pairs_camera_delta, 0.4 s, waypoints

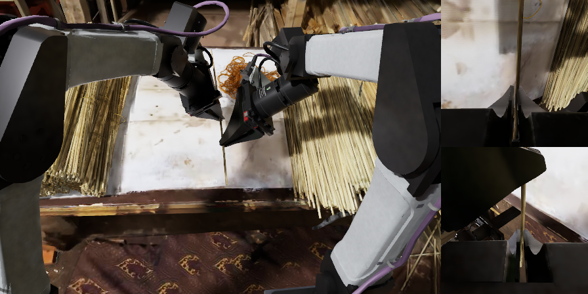R 11 -17 608, -76 39 53, 65 42 63, 4. L -3 -73 664, 43 19 88, 86 -39 -33, 4. Camera 571, 6 -61 -79

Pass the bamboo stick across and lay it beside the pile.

R: grip=+21 | L: position x=+3 y=-1 z=-3 rotation rx=-0.1 ry=+1.1 rz=+0.1 grip=-4
